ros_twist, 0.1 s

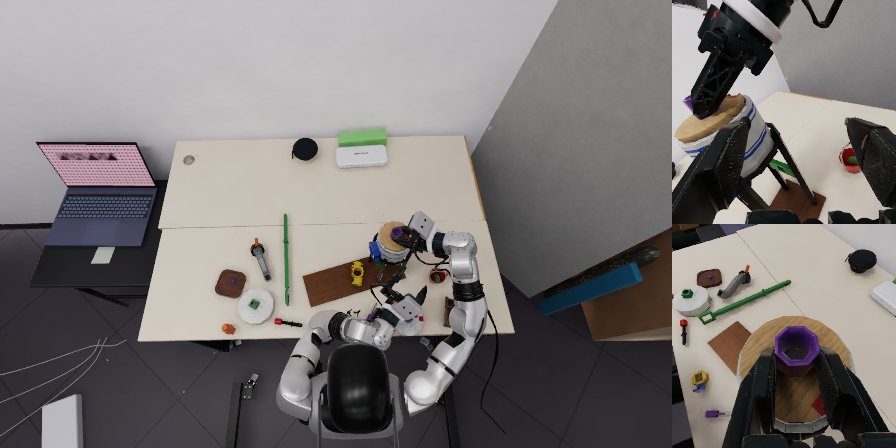R 385 -124 292, 42 76 -50, 87 -49 0, 28. L 265 -156 270, 79 -61 -3, -57 -73 -38, 70. Camera 20 39 1116, 44 0 -90, -2 -100 -1

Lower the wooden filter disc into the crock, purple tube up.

right_twist: {linear: {x: -0.003, y: -0.005, z: -0.008}, angular: {x: 0.00, y: 0.00, z: 0.00}}
right_gripper: {position: 0.015}
left_twist: {linear: {x: 0.000, y: 0.000, z: 0.000}, angular: {x: 0.00, y: 0.00, z: 0.00}}
left_gripper: {position: 0.070}
